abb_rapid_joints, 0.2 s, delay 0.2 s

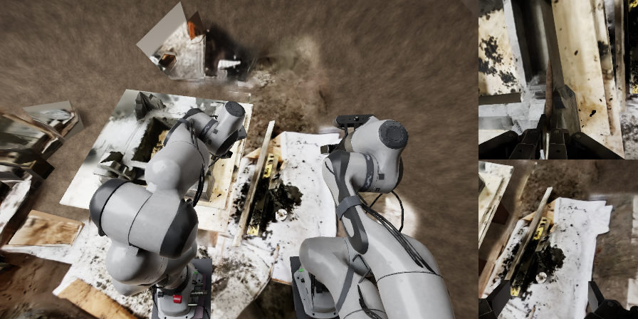R joints -4 -63 -6 -161 -1 126 -9, 351 -329 395, 47 1 -88, 0 -100 0, 88. L joints 30 -11 -55 -136 11 127 -9, 453 131 231, 11 29 -95, -38 -87 -31, 8. Camera -176 17 1192, 54 1 -84, -2 -100 -2
T_ROB_R: MoveAbsJ [-4.1,-62.7,-6.0,-161.2,-1.4,126.2,-8.6], vmax, fine, tool0;
T_ROB_R: g_MoveTo 88.4;
T_ROB_L: MoveAbsJ [29.5,-11.4,-54.5,-136.3,11.0,127.3,-8.8], vmax, fine, tool0;
T_ROB_L: g_MoveTo 8.3;

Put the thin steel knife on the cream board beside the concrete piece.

T_ROB_L: MoveAbsJ [29.9,10.8,-59.3,-128.4,32.0,124.7,-34.0], vmax, fine, tool0;
T_ROB_L: g_MoveTo 0.1;
